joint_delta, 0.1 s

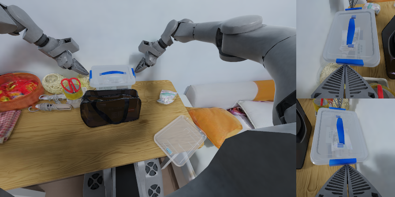R joints 20 -31 -116 -46 49 1 57, 550 -125 158, 19 49 -85, 98 -5 19, 0. L joints -32 37 136 -59 -63 -1 -49, 532 182 160, 22 -47 -85, -97 -17 -16, 0. Base. Head -15 49. Camera -115 9 633, 64 -24 -73, -21 -97 14

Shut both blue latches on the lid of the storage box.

R501499502495503499498500 L502497498503499497498500 B500500500
